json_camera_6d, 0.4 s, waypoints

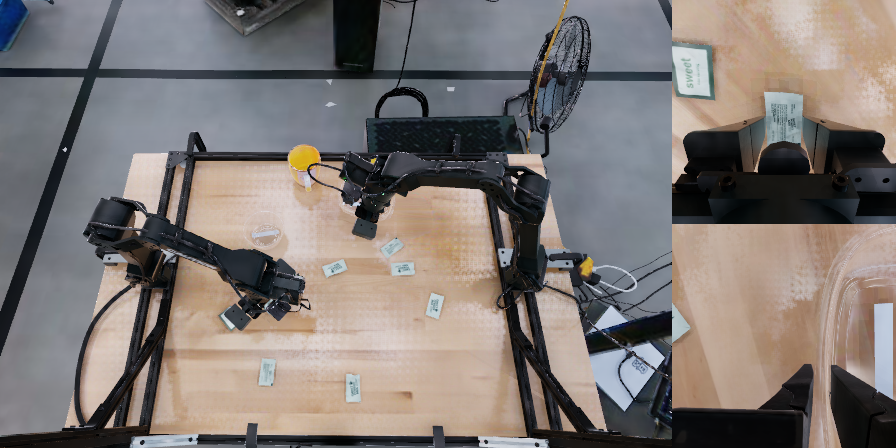R 71 -27 1047, -23 33 92, 26 -89 39, 8. L -174 188 998, -2 41 91, 66 -68 32, 31. Camera 1020, 0 -41 -91
{"right": {"position": [0.071, -0.027, 1.047], "rotation": [-0.937, -0.328, -0.119, 0.261, -0.885, 0.385], "gripper": 0.008}, "left": {"position": [-0.174, 0.188, 0.998], "rotation": [-0.747, -0.614, 0.257, 0.665, -0.676, 0.317], "gripper": 0.031}}

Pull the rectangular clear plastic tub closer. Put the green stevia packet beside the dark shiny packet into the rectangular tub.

{"right": {"position": [0.035, -0.022, 1.051], "rotation": [-0.954, -0.260, -0.152, 0.183, -0.901, 0.394], "gripper": 0.000}, "left": {"position": [-0.174, 0.188, 0.998], "rotation": [-0.747, -0.614, 0.257, 0.665, -0.676, 0.317], "gripper": 0.027}}
